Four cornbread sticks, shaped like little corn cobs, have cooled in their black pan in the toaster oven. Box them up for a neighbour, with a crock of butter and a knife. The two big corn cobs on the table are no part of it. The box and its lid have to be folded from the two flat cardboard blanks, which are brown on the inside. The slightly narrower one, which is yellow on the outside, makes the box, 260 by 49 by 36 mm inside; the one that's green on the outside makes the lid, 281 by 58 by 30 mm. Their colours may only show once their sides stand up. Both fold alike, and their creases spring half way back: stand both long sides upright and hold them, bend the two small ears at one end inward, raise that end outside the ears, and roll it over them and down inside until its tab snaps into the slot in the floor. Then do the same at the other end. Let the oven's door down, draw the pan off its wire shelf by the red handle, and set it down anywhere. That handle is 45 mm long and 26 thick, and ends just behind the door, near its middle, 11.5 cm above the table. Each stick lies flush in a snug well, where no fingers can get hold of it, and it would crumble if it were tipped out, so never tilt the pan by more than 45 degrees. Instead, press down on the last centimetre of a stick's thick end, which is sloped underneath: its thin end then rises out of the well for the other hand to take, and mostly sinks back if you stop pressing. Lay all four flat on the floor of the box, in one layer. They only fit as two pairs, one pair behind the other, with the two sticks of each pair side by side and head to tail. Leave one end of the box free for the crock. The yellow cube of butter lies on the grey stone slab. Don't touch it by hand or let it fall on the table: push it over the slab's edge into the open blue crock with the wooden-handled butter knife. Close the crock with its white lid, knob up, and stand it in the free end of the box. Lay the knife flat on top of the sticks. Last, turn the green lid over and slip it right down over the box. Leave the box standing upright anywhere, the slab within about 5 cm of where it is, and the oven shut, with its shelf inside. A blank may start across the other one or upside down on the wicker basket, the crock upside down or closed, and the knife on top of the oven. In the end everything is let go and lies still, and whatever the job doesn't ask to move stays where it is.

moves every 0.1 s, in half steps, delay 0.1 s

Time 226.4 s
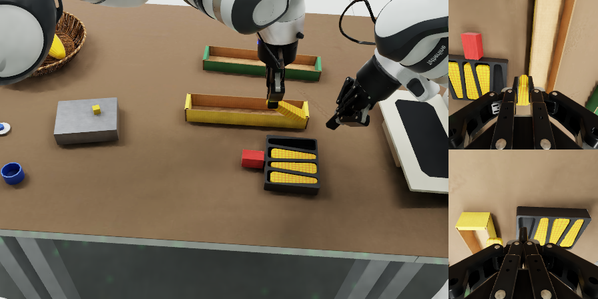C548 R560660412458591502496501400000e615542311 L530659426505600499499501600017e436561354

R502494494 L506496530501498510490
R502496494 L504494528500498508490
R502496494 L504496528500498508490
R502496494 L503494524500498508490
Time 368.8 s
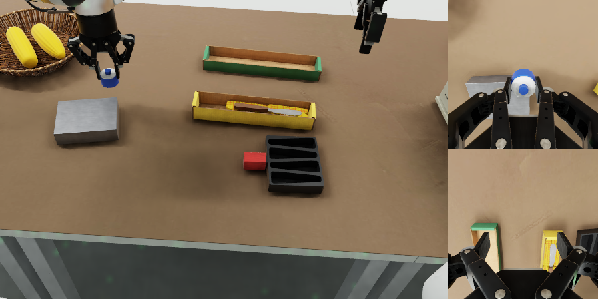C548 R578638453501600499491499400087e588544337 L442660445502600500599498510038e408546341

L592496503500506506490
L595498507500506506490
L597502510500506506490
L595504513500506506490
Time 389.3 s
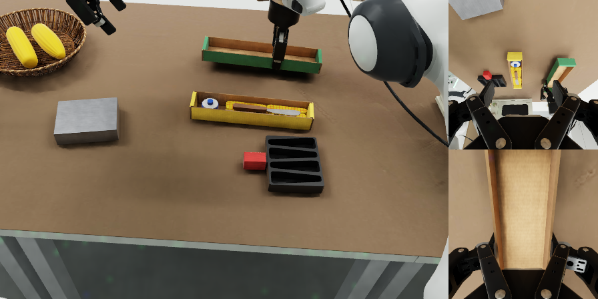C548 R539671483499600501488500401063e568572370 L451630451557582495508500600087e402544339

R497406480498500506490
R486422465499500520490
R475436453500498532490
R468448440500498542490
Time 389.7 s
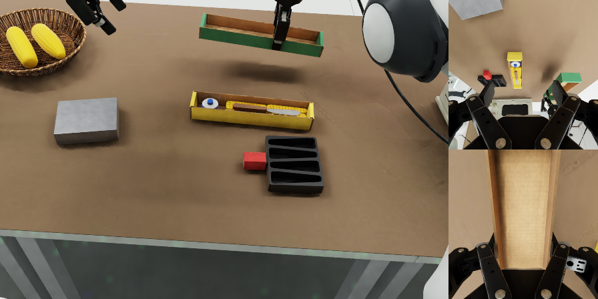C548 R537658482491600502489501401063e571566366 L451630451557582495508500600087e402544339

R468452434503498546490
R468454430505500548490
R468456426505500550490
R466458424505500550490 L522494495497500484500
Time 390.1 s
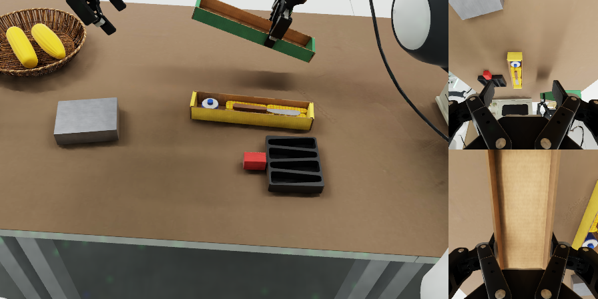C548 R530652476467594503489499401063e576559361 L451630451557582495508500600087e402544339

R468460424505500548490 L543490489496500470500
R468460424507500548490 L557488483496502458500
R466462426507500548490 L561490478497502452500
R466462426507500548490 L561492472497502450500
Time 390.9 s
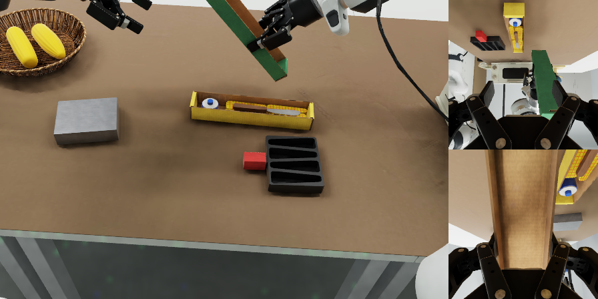C548 R518643461423564508489500401063e584550350 L468625448586551493508501600087e403546343

R464456428505496550490 L562490468497500450500
R464454428505496550490 L562490468497500448500
R464454428503496550490 L560490468497500448500
R462454430503496552490 L560490468497500448500
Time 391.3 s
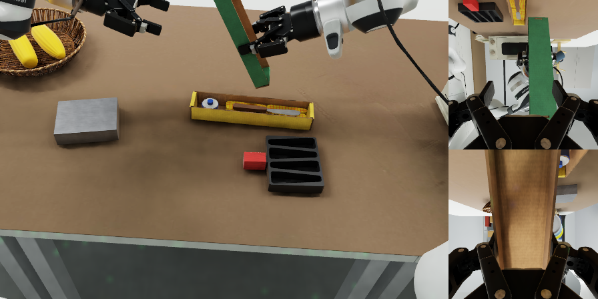C548 R512639453409541510489500401063e586548347 L478622445596526492508501600087e404547346

R462454430505496552490 L560490470497500448500
R462456436505498548490 L541496476498500464500
R467462442504498542490 L521502483501500480500
R471466450502496536490 L503502488502500492500
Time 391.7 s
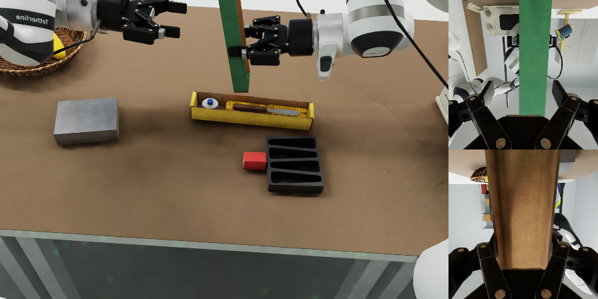C548 R506634445402517510489500401063e587548347 L487620442600503491509501600087e406549351

R480474461501496526490 L495498488
R481480475501496518490 L495496488
R479486483499496512490 L497498488
R477488487498496508490 L499498488
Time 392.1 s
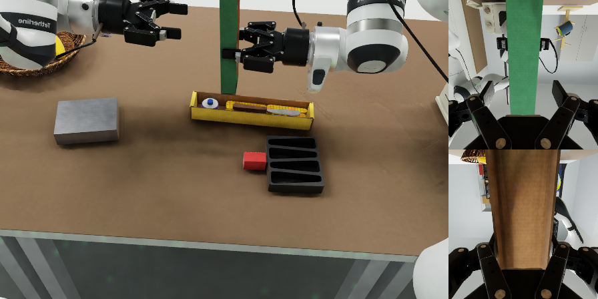C548 R503631441401505511489501401063e587548347 L487620443600501492508501600087e406550352

R475490487498496508490 L499498488
R475492489498496508490 L499498488
R473494490498494506490 L499498488
R477496489498494506490 L499500488
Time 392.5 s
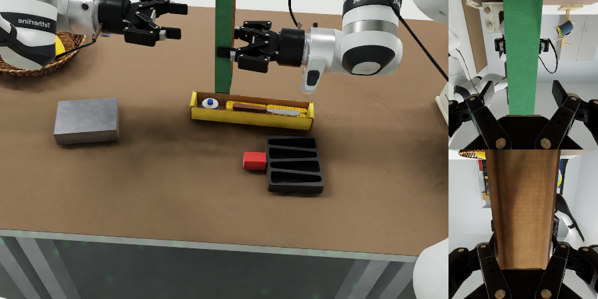C548 R500630441401502511489501401063e586548347 L487620442600501491509501600087e406550352

R481494491498494504490 L499500488
R486494493498494504490 L499500490
R488494493498496504490 L498498492
R490494495498496504490 L498498492
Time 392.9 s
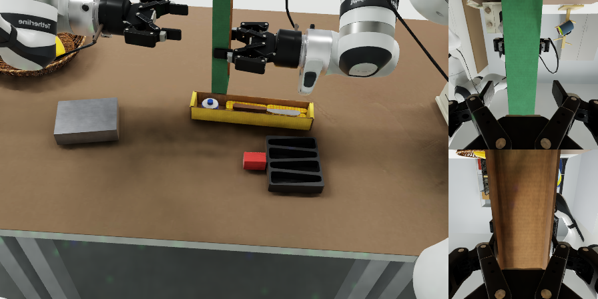C548 R499630440401502511489501401063e586549348 L487620442600500491509500600087e406550352

R490494493498494504490 L498498492
R490496493498494504490 L498498492
R490496493498494504490 L498498492
R490496493498494502490 L498498492
R490494493498494502490 L500498492
R490494493498494502490 L500498494
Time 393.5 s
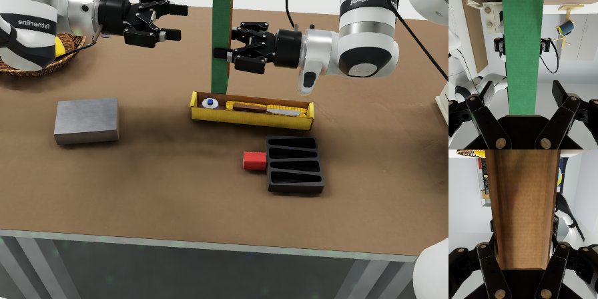C548 R499630440401501511489501401063e586549348 L487621442600500491509500600087e406550352

R490494493498494502490 L500496496
R490494493498494502490
R490494493498494502490
R490496495498494502490
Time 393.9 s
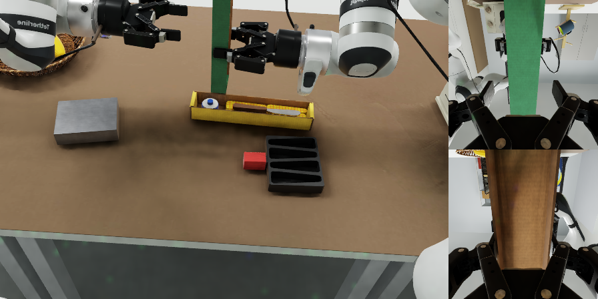C548 R498630440401501511489501401063e586549348 L487620441600500491509500600087e406550352

R494498496
hold
hold
hold
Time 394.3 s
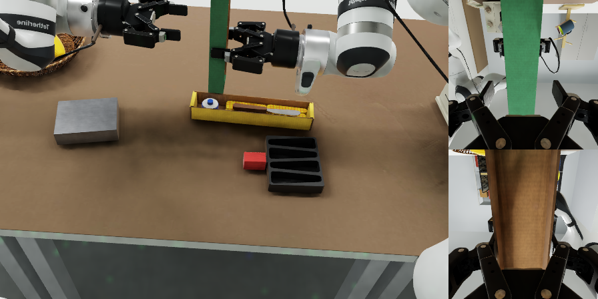C548 R497629439400500510490501400063e586549348 L487620441600500491509500600087e405550352

hold
L512502499
L524502499
L534502498
L540504498
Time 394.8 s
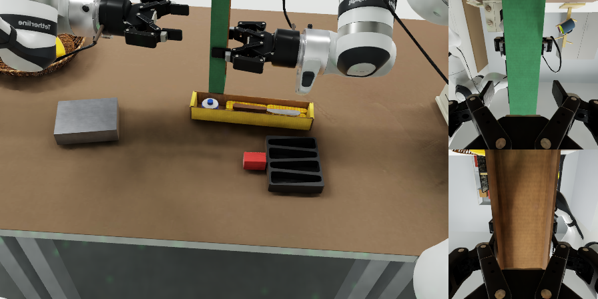C548 R498629440400500509491500400063e586549348 L488620440600499491509500600087e406549351

L544506499
L544508499
L544508501
L540508504
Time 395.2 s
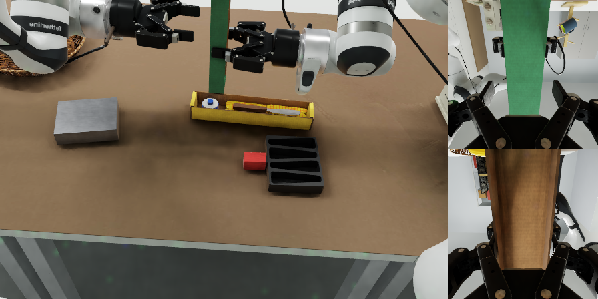C548 R497629439400500508492500400063e586549349 L494619439600499491509500600087e407549351

L530508504
L526506506
L525506509
L523506509
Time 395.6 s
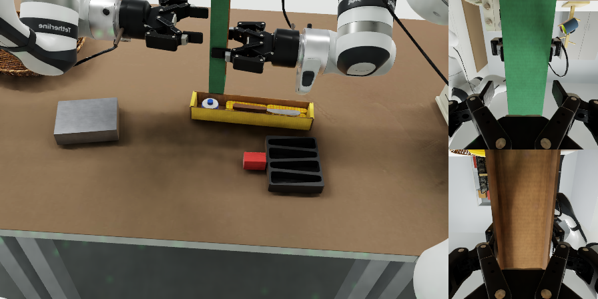C548 R497629439400500508492500400063e586549349 L497619438600499491509501600087e408549351

L525506509
L527506508
L525506511
L521506511
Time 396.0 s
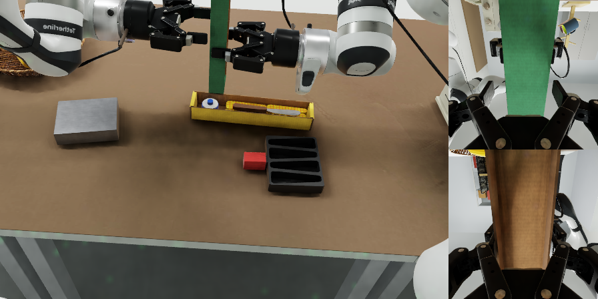C548 R497629439400500508492500400063e586549349 L500619438600499491509501600087e408549351

L517506511
L513506513
L511506513
L511506513
L511506513
L511506513
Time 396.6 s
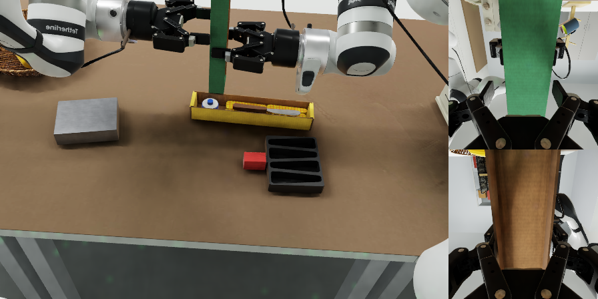C548 R497629439400500508492500400063e586549349 L501620438600499491509501600087e409549351

L509504512
L507504510
L504506508
L500506508
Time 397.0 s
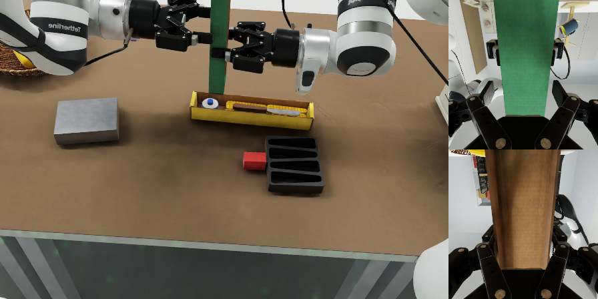C548 R497629439400500508492500400063e586549349 L502619438600500492508500600087e409550351

L500506508
L500506508
L500506506
L500506506
L500506506
L498504504
L498502504
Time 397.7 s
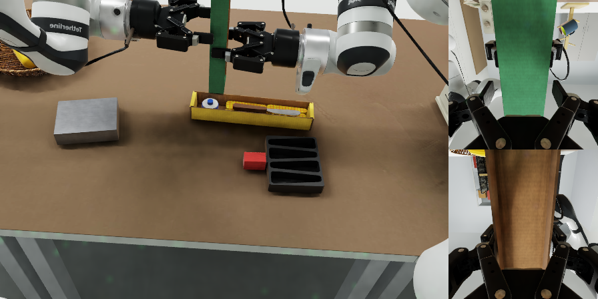C548 R497629439400500508492500400063e586549349 L502620439600501492508500600087e409550351

L498502504
L498502504
L498502504
L498502502
L498502502
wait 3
L500502502500500500460
L500502502500500500460
L500500500500500500460
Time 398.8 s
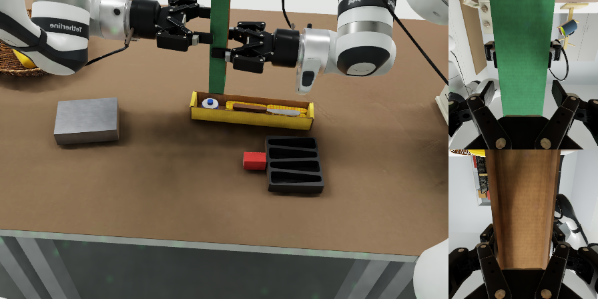C548 R497629439400500508492500400063e586549349 L502620439600501492508500600078e409550351

L500500500500500498460
L498500500500500500460
L498500500500500500460
L498500500500500500460
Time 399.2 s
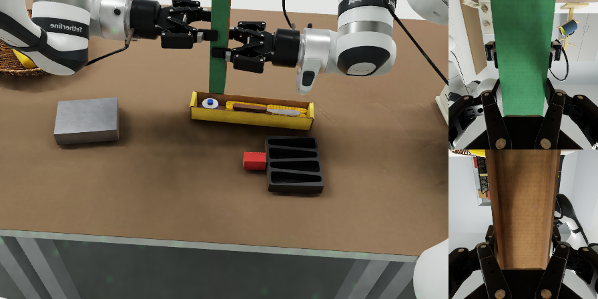C548 R498629440400500509491500400063e586549349 L502620439600501492508500600064e410550352

hold
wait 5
R498500498500500500525
R498500498500500500525
R498500498500500500525
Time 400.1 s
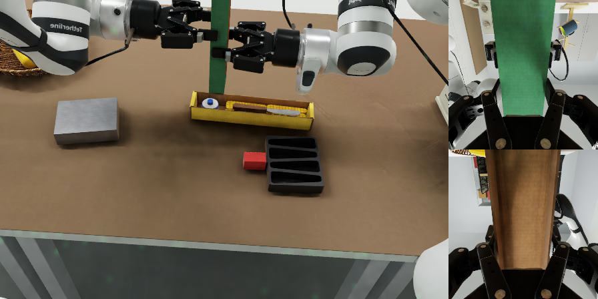C548 R498629440400500509491500400066e586549349 L502620439600501492508500600064e410550352

R498500498500500500519
R500498498500500500507
R500498500 L504498496
L504498496
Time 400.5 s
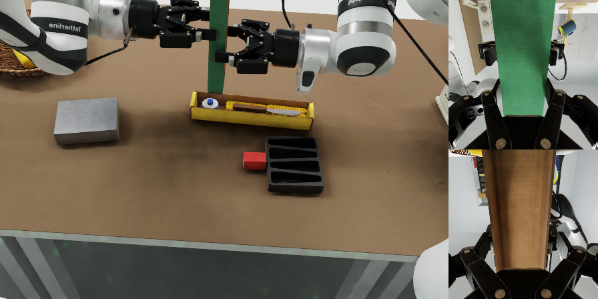C548 R497629439400500508492500400088e586549348 L502620440600501492508500600064e409550352

L504498496
L504498496
L502498498
L502498498
hold
R530500496
R558500495
R586500493 L508504498501500510490
R606500492 L514510495503498522490
R598498492 L516514495506498530490
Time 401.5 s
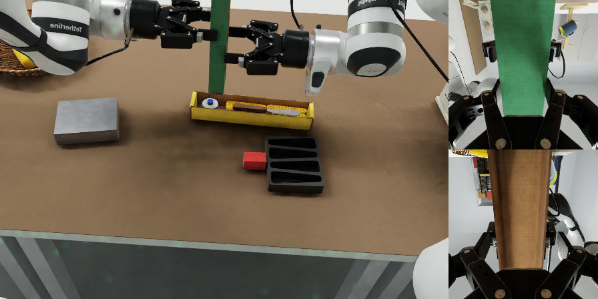C548 R504630439400500508492500400088e587548347 L502621440600502492508500600064e410550351

R596496491500502498500 L518512491506498536490
R594496489500500494500 L513508489506498538490
R595494487500500492500 L511506487506496538490
R574492490498500492500 L505502490504496530490
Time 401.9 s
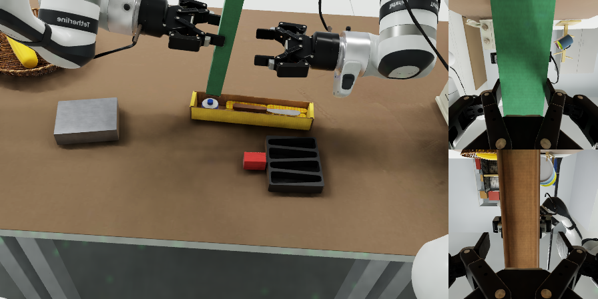C548 R518630438400502509491501400088e591547345 L506624440598517494507497600064e411549348

R576488490497500482500 L505506488504496532490
R577484488494500472500 L505512488504496538490
R574484490494500470500 L505514490504496538490
R580480491494504462500 L511512489506494542490
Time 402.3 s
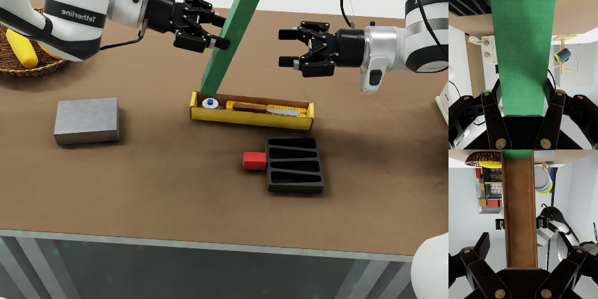C548 R530629436401510507493501400088e594545340 L508626439595532495506495600064e411547344

R582478491495504454500 L514514491509494548490
R586478491495504448500 L515518489511492551490
R590474491495504444500 L518516491511492553490
R592472495495504444500 L518516491511490553490
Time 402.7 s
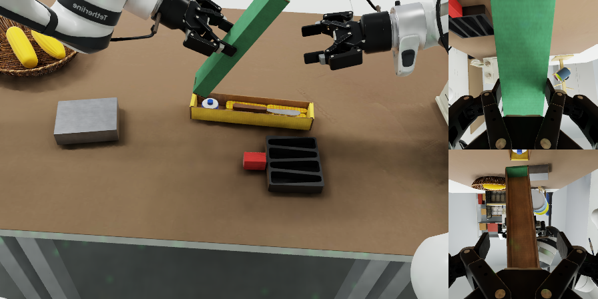C548 R541626434405531506493500400088e595542330 L511629438585552499506492599064e412546340

R592472499495506444500 L516516495511490555490
R592474503495506446500 L514516497513490553490
R592474505495506446500 L514514499513490553490
R593476507495504446500 L516514501513490551490
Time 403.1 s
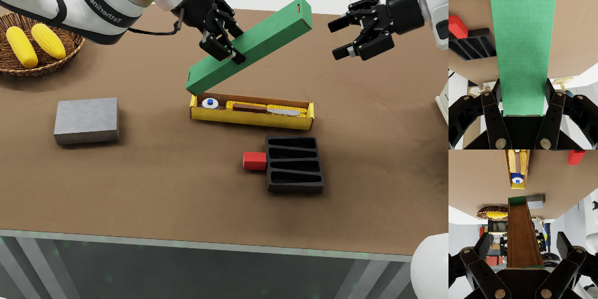C548 R554622431418557506493500400088e595539318 L514633436567574504507487599064e414545337

R593474507497504446500 L516516503513490551490
R593474509497504446500 L520520507513488551490
R591472511497504446500 L523524509513488551490
R591472511497504444500 L527526510513488551490
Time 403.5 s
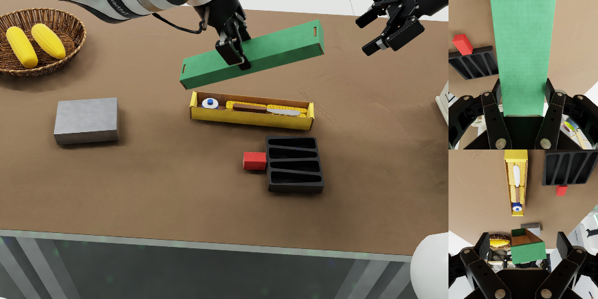C548 R568619429436577504493499400088e594539311 L517635434545589511509483598064e417546337

R589470511497504444500 L525528511513490551490
R589470509495502446500 L523530513511490553490
R589468507495502446500 L519530515511490553490
R590468505495502448500 L519540519513488551490
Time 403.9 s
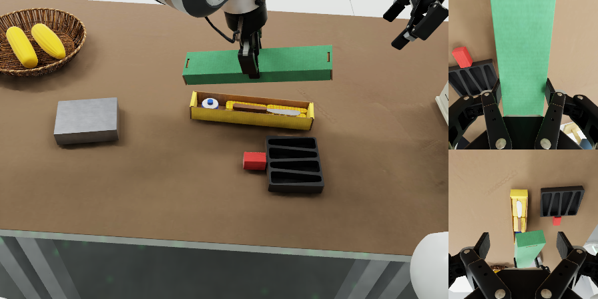C548 R581616428461592504492501400088e594539308 L521639432520596518511479597064e424549340

R588468503495502448500 L517550521513488549490
R562474504496502464500 L513540521510490535490
R554476505494502468500 L507542524507492524490
R550478505494502470500 L497536524505494514490
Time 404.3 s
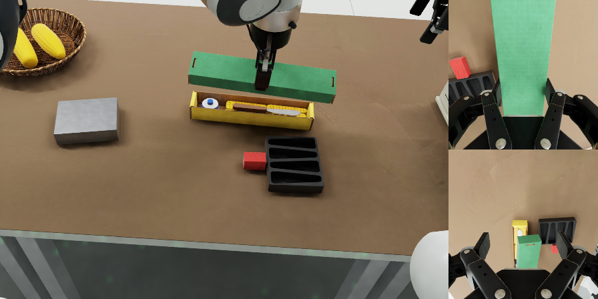C548 R593612427484599502492501400088e593539307 L524646431500597523514477596064e432554344

R550480505494502470500 L489532523505494510490
R541482508497502476500 L487524519504494508490
R525486511497500484500 L491520517504494506490
R515488511498500492500 L493518514504496504490
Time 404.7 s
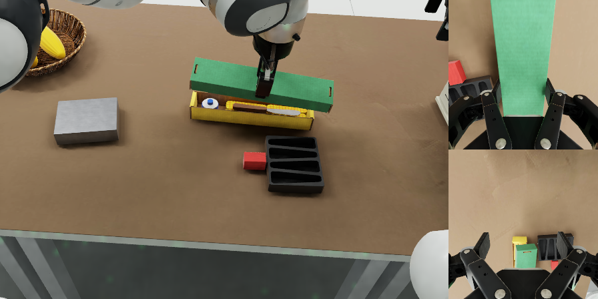C548 R599610426497600501491501400088e592539307 L524652433496597523514478597064e435556346

R509490510 L495516514506496504490
R507492510 L497518514506496502490
R505492510 L497518514506496502490
R505492512 L497520514506496502490
